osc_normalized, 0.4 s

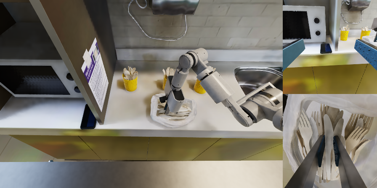R 449 -142 46, -6 9 -99, 100 8 -6, 15. L 159 280 135, 100 -9 1, -9 -100 0, 94. Base. Head 0 52. Camera 60 -1 681, 62 0 -78, -1 -100 0

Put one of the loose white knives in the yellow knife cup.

[0.002, -0.005, 0.194, -0.004, 0.002, 0.004, 0.78, 0.000, 0.000, 0.000, 0.000, 0.000, 0.000, -1.00, 0.000, 0.000, 0.000, 0.000, 0.000]
